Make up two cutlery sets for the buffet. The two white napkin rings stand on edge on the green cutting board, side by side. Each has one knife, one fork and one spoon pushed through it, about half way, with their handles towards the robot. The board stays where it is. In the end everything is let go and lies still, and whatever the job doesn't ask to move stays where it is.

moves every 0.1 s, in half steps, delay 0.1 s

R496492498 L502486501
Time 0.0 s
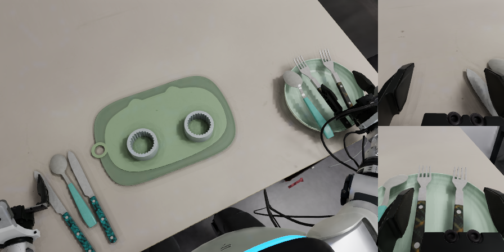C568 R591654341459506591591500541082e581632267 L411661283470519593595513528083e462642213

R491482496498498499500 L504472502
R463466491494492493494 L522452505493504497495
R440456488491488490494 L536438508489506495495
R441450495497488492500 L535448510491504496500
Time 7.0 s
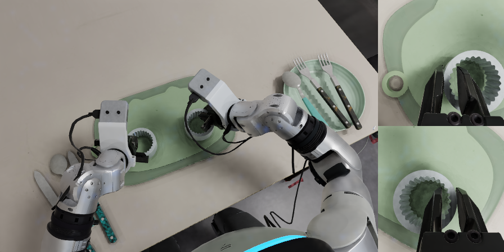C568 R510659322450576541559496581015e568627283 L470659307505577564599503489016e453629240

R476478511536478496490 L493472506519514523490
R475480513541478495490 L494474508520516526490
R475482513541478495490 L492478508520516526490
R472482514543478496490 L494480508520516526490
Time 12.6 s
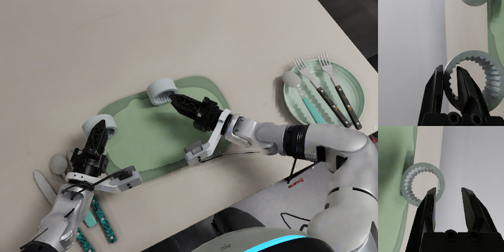C568 R492648325412508546490401498028e569621286 L460643310521508597491599493015e443615226

hold
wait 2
R513494501 L504500506
R525488502 L508502512
R544482499491506505500 L515508526
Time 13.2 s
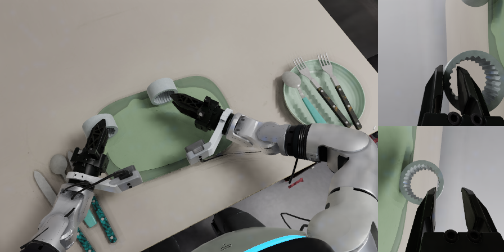C568 R495647326412509547488401497028e572620285 L461643310522508597491599494015e443616228

R555478493485510511500 L518512534
R558484492476516516500 L522516542
R553490492470520520500 L521518543
R552496494467522523500 L523520544
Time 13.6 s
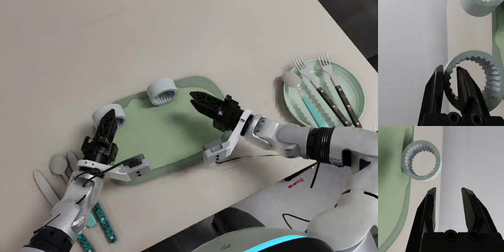C568 R506645324416510553495401509028e579617282 L465644318523507597492600495015e446619233

R556496495467524523500 L521518543
R556496495466524520500 L520520541
R555496493466524520500 L519522538
R555498493465524522500 L511528526
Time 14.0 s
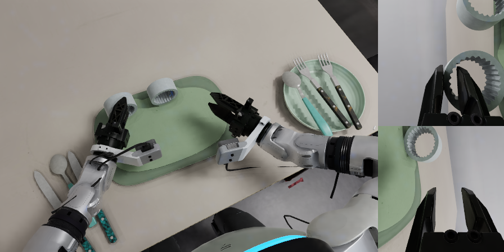C568 R517645324424513564508404528028e585614277 L470647325522507597492600495015e449623240

R555500493465524522500 L506530516
R557502493465524522500 L502528505
R557502493465524522500 L504524502
R560502492465524522500 L503520499
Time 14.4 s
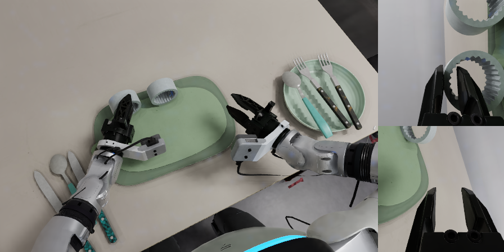C568 R527646323432518571523413544028e590608273 L470650328521507598491599494015e452625243

R560502492465524522500 L505518498
R560504492465526522500 L505514498
R560506492465526522500 L505510498
R561506493465526522505 L506508496497502501515
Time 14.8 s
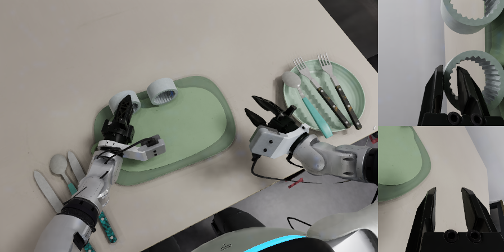C568 R538646322440525576539427556028e592602269 L470652328521507598490599494015e453625244

R561506493466526520505 L506508496497502501515
R564508492464526519500 L506508496497502501512
R566512493464528519500 L503506497
R568512492464528519500 L504504491
